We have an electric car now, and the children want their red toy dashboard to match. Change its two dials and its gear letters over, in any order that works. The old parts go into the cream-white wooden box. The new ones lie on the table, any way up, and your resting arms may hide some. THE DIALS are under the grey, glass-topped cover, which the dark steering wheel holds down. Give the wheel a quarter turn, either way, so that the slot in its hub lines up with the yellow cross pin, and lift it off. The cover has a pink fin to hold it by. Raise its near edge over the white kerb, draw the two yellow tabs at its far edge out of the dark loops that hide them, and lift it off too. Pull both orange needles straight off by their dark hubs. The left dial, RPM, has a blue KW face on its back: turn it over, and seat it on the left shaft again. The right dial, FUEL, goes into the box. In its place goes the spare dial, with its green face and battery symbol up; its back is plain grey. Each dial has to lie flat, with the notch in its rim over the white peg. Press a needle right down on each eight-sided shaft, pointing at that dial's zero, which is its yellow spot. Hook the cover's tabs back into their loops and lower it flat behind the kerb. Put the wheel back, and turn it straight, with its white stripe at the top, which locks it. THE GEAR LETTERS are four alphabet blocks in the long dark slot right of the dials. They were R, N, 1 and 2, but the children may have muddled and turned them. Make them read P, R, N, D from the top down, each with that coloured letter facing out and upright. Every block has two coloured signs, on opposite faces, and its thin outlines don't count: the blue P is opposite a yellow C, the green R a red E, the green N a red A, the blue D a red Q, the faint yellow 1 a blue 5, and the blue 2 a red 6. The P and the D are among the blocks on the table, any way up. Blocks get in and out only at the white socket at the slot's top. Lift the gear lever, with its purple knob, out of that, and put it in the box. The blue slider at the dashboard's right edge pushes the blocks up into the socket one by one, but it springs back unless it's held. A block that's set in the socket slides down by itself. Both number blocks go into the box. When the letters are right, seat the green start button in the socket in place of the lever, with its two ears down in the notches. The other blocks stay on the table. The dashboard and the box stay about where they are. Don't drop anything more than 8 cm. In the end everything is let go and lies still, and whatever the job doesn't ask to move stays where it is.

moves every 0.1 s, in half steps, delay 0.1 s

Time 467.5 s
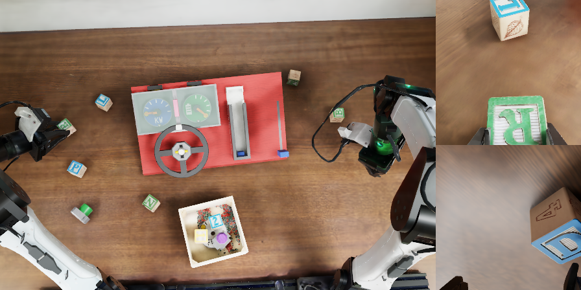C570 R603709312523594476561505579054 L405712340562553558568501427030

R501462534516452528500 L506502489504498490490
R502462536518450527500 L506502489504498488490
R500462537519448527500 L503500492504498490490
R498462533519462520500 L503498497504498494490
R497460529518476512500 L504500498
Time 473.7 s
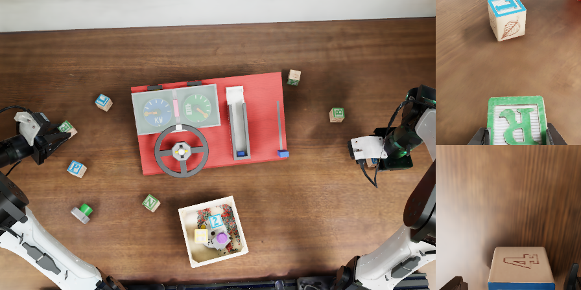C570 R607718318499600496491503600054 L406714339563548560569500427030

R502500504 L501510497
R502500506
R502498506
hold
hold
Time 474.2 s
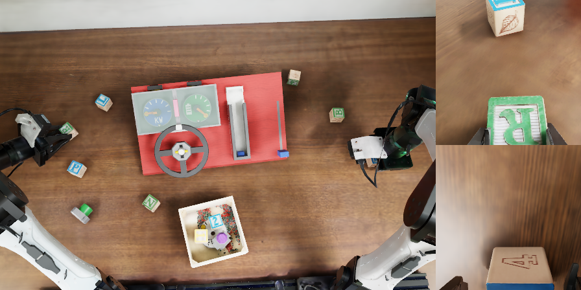C570 R607718318499600497491503600054 L406715338564547560569499428030

hold
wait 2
R501498502502500499460 L500500500500500500525
R501498502502500499460 L500500500500500500525
R500498500500500500468 L500500500500500500520
R500498500500500500471
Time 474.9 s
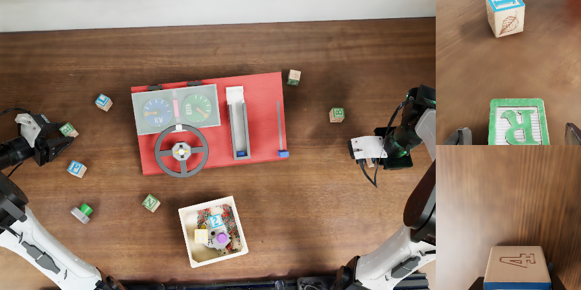C570 R607718319499600497491503600029 L406715338564547560569499428052

R500498500500500500471
R500500500500500500471
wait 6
R499474503502502499490 L489488489
R495448504 L479474480
R475430529509518494490 L475452482
R459416564519534488490 L472432496507500508500
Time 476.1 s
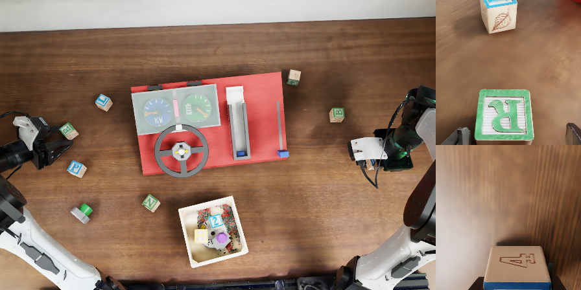C570 R606717317498600494491506599029 L405714335565547559569494428053

R448418573523542486490 L507426508501506513500
R446430563521544487490 L539422512493510514500
R456440550519544488490 L555416514485512517500
R456442546520544490490 L577426510479512517500
R454440547520544492490 L588446499472512516500
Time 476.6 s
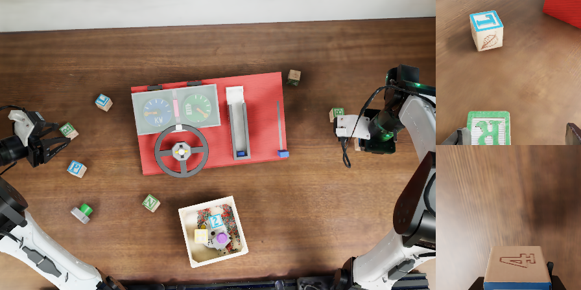C570 R596709327502600502511497599029 L409705335567551555567491426053

R452438547523544493490 L588460488467508515500
R449436545523544493490 L585468481464506519500
R448436543524542495490 L585468474464504519500
R446436542524542497490 L582468473466504522500
R445436540525542498490 L579470466467502524500
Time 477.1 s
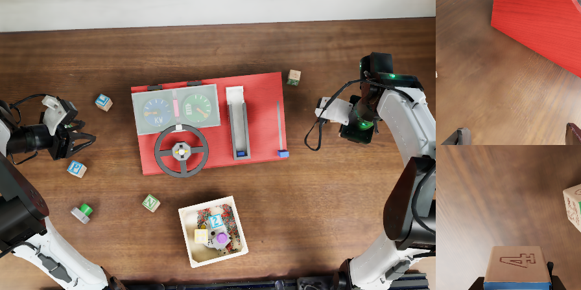C570 R584704334505599509533489594029 L428701332567564538562481424053

R442436539526542500490 L578474459467500526500
R443436536527542502490 L573476457467500526500
R440434533528542504490 L569478452471498529500
R437432532528542504490 L565482448472496531500
R437432532530540505490 L562482445474494532500
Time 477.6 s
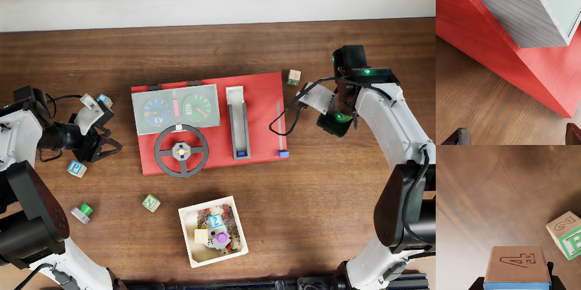C570 R572700338507599516552483584029 L445699325560577521561472426053

R437430530529542508490 L554484441478492535500
R434430529530542509490 L549488435479490539500
R437430530531540511490 L542490438482490540500
R433432525531540513490 L535494438487488542500
R431428526532542515490 L529498434490484545500
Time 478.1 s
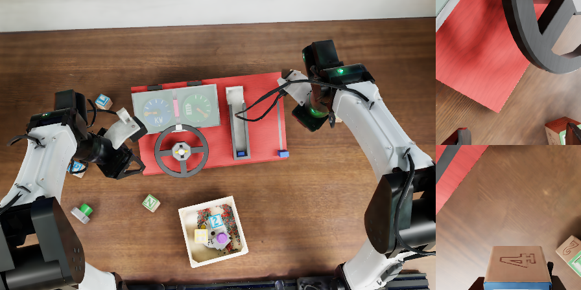C570 R559696341506597523569479570029 L459698312545589507566472430053

R434428525530540516490 L521498440493484542500
R429424522532540519490 L512502439498482544500
R423424518532544521490 L506510435504478546500
R433428516529538518490 L502508445504480542500
R430426513529538523490 L493516466508480536500
